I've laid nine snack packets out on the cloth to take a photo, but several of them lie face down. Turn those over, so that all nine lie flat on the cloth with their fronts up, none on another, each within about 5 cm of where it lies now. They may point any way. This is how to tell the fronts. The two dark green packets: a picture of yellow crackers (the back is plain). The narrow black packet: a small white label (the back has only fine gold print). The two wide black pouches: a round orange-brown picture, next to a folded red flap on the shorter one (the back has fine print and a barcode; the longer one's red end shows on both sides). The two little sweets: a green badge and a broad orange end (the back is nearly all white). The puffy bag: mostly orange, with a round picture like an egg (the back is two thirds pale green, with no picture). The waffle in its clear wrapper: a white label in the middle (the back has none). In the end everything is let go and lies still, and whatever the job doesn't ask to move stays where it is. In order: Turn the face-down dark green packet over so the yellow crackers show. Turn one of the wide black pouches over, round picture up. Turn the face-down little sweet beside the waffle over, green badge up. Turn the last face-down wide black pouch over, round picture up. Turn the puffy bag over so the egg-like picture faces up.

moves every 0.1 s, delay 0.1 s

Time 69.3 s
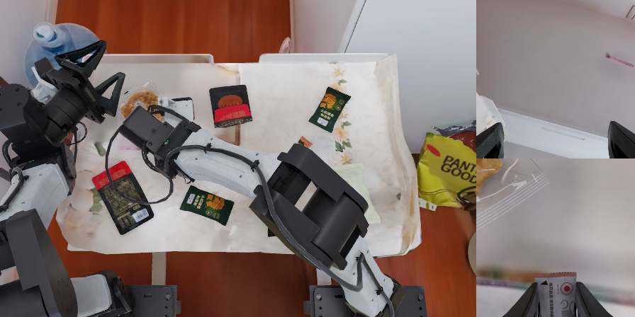C571 R470709330498591541599497513025 L447662356550512586484404523074

R503501499500501498490
R503501499500501499490
R503501499500501499505
R503501499
R502486500501501501500
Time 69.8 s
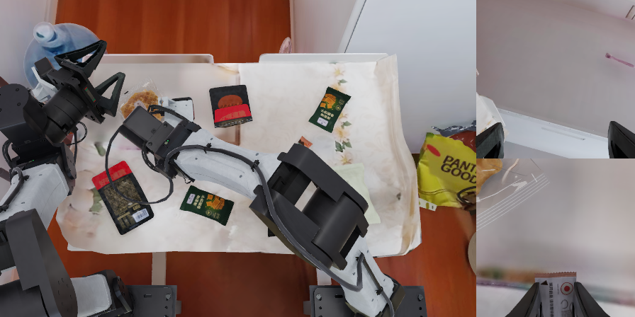C571 R470709330498591541599497513023 L447662356550512586484404523074

R501471500503501504500
R499462502504501506500
R504454503503502513500
R507448504503503519500
R513449504501504524500
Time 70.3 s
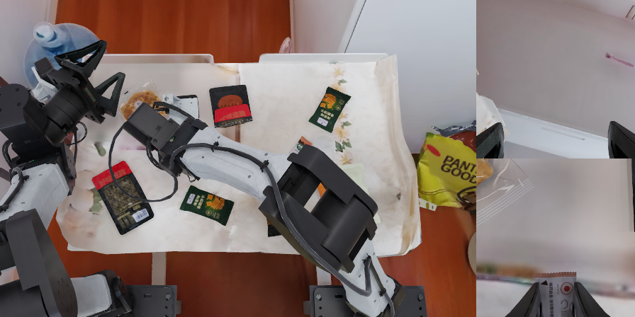C571 R473705331496591540599500511023 L447662356550512586484404523074

R514452504500504525500
R516457501498504526500
R517460500497504527500
R517460499497504528500
R516459499497504529500
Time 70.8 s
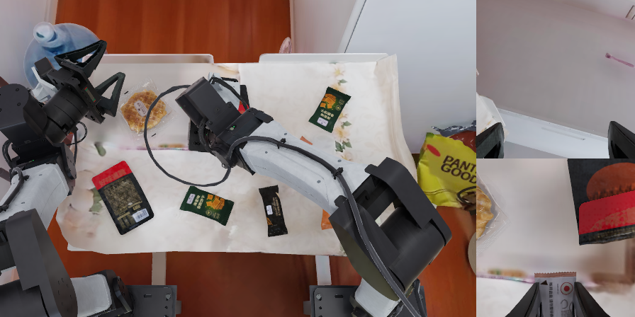C571 R485693335475588541596527502023 L447662356550512586484404523074

R515460498497504530500
R515461498497503530500
R514462497496503530500
R513462497496502529500
R512463496497502530500
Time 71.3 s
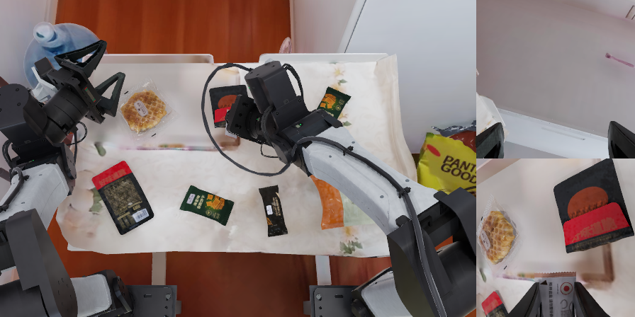C571 R498684338452577543582557490023 L447662356550512586484404523074

R511463496497502530500
R510464495496501529500 L513500498500504500500
R509463495496501529500 L527500495500508500500
R506465494497501528500 L538500493500512500500
R503467493497500526500 L544498491501514500500
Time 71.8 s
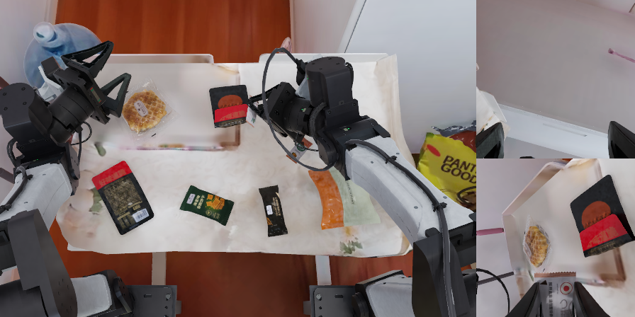C571 R508677341434559546558579481023 L451663355554512583485404524074

R500470492497499522500 L541497491501514500500
R500471492497499521500 L542496489501514500500
R500470492498499522500 L543496488501515500500
R500471492498499520500 L540496488501514500500
R498474491497499519500 L540496487502514500500
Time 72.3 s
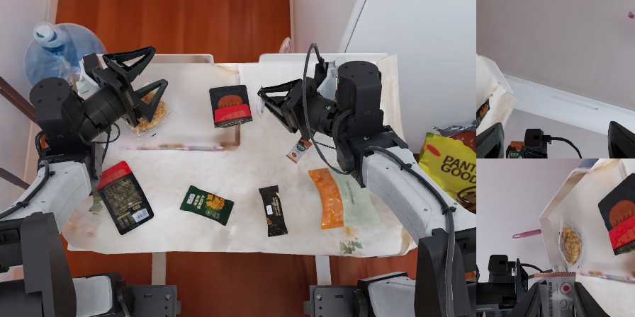C571 R512672342423542549534591477023 L468663352568512573489404527074

R497474491497498519500 L541496487502514500500
R496476491497498517500 L538496488501513500500
R494480490496497516500 L538497487501513500500
R491482490496496516500 L539496486501513500500
R491486490496496514500 L535496487501512500500
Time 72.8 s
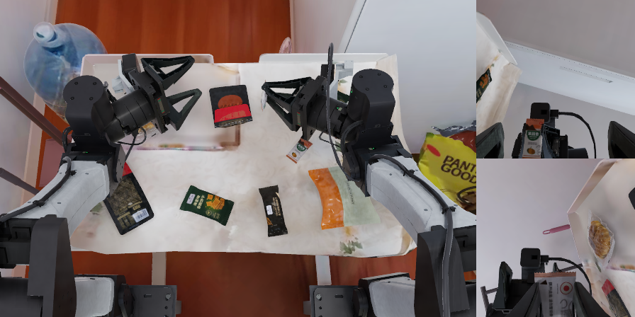C571 R513666342417525550515596477023 L485664347579512560493404528074

R489492489494496512500 L533495486502510500500
R487493489494495510500 L533495485502509500500
R488493490495495507500 L524495489502506500500
R489493491497496505500 L520495490501506500500
R490492491499496503500 L518495490501505500500
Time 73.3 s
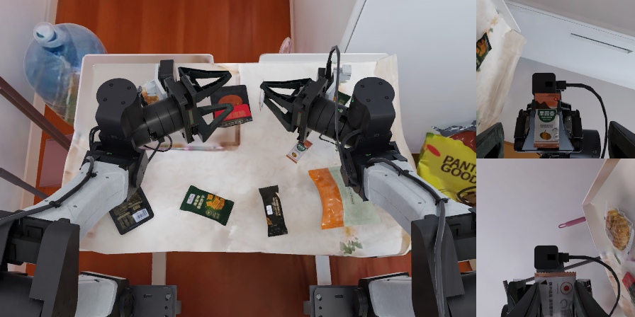C571 R512665341415518549504596472023 L498664340587512548498404529074

R491492492500496502500 L516495491501505500500
R492492493501496502500 L515495491501504500500
R492492493501496502500 L513495492501504500500
R492492493501496502500 L513495492501504500500
R492492493501496502500 L510495494501503500500
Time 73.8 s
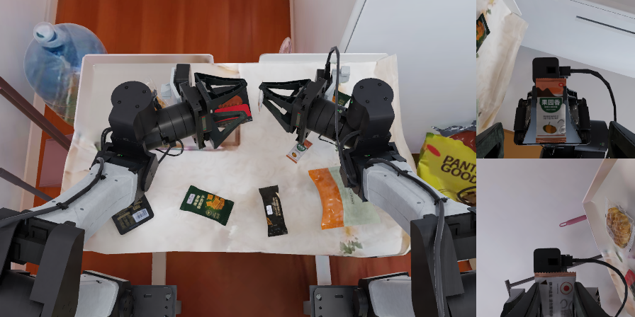C571 R512665341414517548503596471023 L504664336590512542500404529074

R492492493501496502500 L507495495
R492492493501496501500 L507495496501502500500
R492492493501496501500 L507494495501502500500
R492491493502496501500 L508494495501503499500
R492491493502496501500 L508494495502503499500
